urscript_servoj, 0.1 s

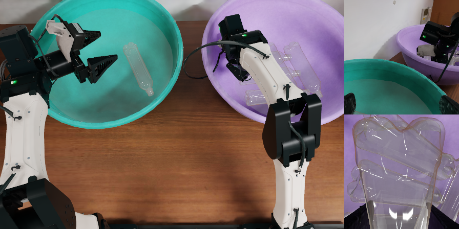R joints 14 132 114 -60 30 -24, 503 -208 98, 30 -44 -84, 47 -70 54, 49. L joints 16 93 80 -21 68 30, 425 204 326, 55 -81 -20, -83 -56 2, 77. Camera 19 34 900, 37 1 -93, -1 -100 -2
servoj([0.2375, 2.3012, 1.9898, -1.0399, 0.5199, -0.4138]) # right
rq_move(119) # right
servoj([0.2735, 1.6282, 1.3952, -0.3578, 1.1854, 0.5318]) # left
rq_move(43) # left

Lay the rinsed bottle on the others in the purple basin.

servoj([0.2300, 2.3297, 1.9835, -1.0328, 0.5303, -0.4154]) # right
rq_move(236) # right
rq_move(41) # left
